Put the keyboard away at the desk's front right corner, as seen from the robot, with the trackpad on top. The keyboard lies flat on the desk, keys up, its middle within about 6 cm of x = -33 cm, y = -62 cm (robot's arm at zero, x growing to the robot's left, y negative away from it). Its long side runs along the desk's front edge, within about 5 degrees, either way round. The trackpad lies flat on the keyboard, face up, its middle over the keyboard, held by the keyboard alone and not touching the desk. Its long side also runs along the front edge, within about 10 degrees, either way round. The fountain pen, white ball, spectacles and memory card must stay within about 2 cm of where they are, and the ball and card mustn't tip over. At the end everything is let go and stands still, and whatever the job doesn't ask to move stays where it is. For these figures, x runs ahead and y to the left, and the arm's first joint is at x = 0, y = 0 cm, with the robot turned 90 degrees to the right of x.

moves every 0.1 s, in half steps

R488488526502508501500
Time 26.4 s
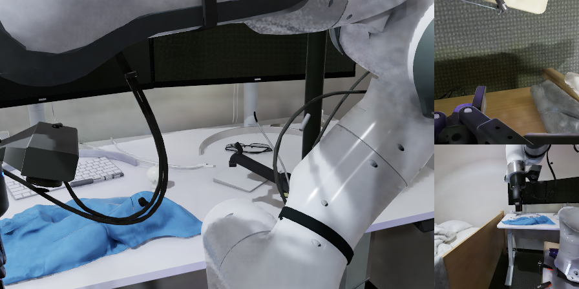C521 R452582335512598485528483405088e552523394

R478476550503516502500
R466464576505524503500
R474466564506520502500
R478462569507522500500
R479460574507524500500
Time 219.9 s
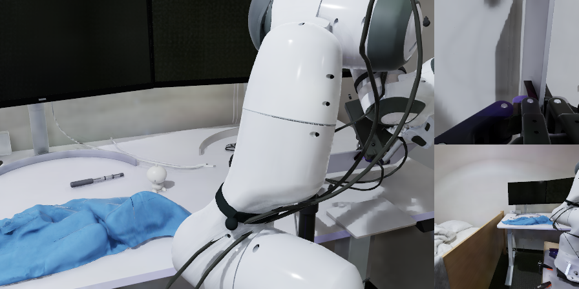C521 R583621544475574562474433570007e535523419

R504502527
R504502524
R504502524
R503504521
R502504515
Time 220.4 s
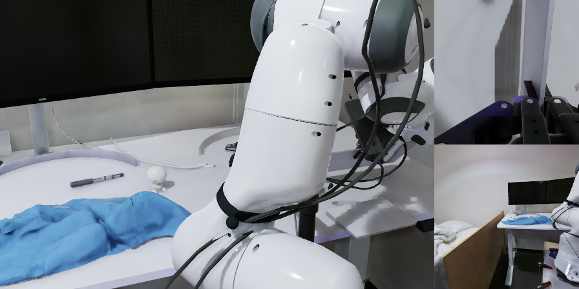C521 R583621547475574563473432569007e536524420

R502502508
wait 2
R499498497
R498498496
R498498496
R498498496
R498498496
R498498496
R498498496
R498498496
R498504496
R498508496
R499514494
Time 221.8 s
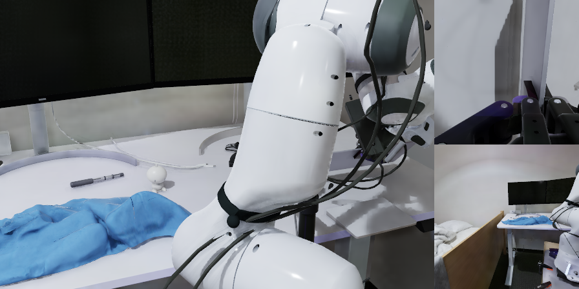C521 R584622548475573563473432568007e537525421

R499518494
R499524494
R499526494
R499524497
R499518497
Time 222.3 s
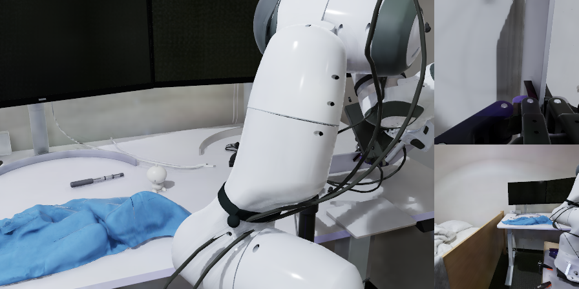C521 R584624547475573563473432568007e537525422

R502516494500500500517
R505514489500500500517
R506518483500500500516
R509524475500500500507
R509532468
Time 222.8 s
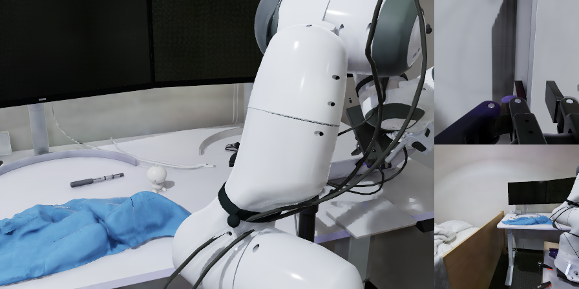C521 R584625547475573564473431567024e538525422

R508538465
R509540463
R506540464
R505540465
R507540467
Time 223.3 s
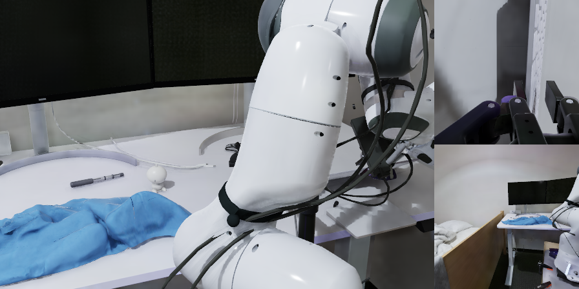C521 R586629542475572564473431567024e539525421

R506540468
R504540472
R502534478
R503532481
R502532482
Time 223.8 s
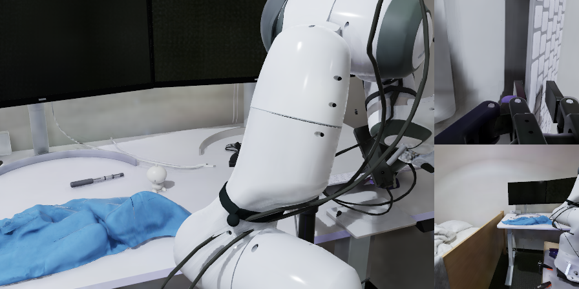C521 R587633539475572564473431567024e540525421

R502530482
R502532482
R502532482
R502528485
R501524487
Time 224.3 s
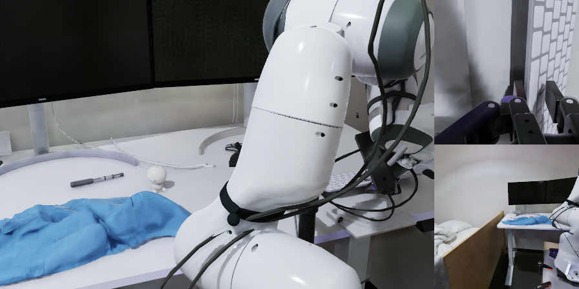C521 R588636537475573564473431567024e540526421

R501520491
R500518493
R500516493
R500516493
R499514494
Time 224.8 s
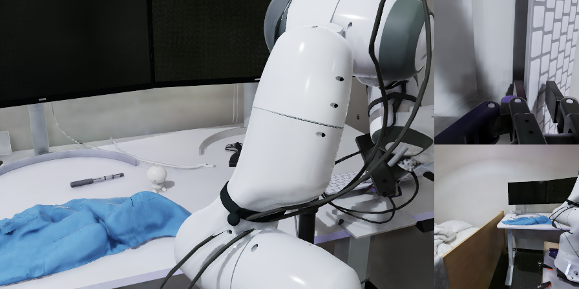C521 R588637536475573564473431568024e541526421

R498510496
R498506499
hold
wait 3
R500496500496500500500
R499494502492500497500
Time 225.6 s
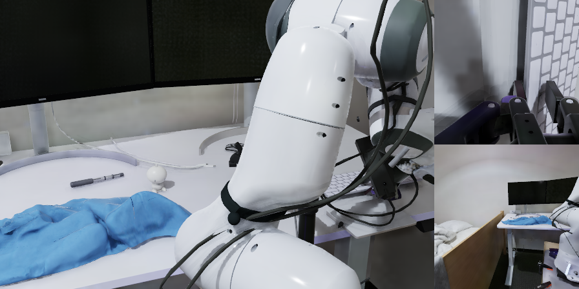C521 R588638536475573563473432568024e541526421

R499494502487500494506
R498492503483502494506
R500492504478504493509
R501494503478504493505
R502494501478504493509
